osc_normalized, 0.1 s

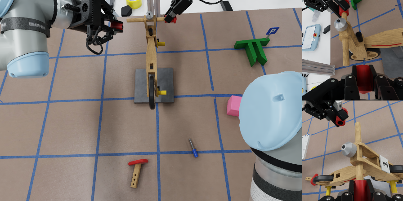R 683 -54 322, -32 62 -72, 91 -1 -42, 22. L 645 103 329, 38 -59 -71, -85 9 -53, 22. Camera 179 -17 801, 41 4 -91, -2 -100 -6

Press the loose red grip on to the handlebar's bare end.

[0.000, 0.000, 0.000, 0.000, 0.000, 0.000, 1.00, 0.004, 0.000, -0.002, -0.004, -0.002, -0.002, 1.00]
